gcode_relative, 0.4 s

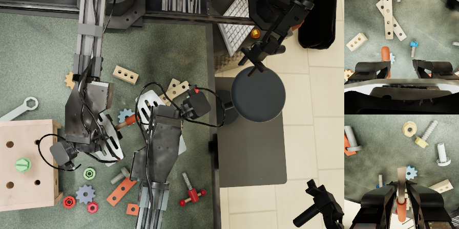R -5 -50 118, -24 -10 -97, 49 -87 -3, 12. L -103 -59 168, -9 -11 -99, -51 86 -5, 39. Camera -2 0 860, -21 -12 -97, -98 2 21

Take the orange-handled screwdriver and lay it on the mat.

T1 G91 G1 X-31.4 Y-96.1 Z-2.2 A-0.5 B-1.2 C-0.1 S0.0
T2 G91 G1 X-34.5 Y43.6 Z4.1 A0.0 B0.0 C-0.1 S40.2
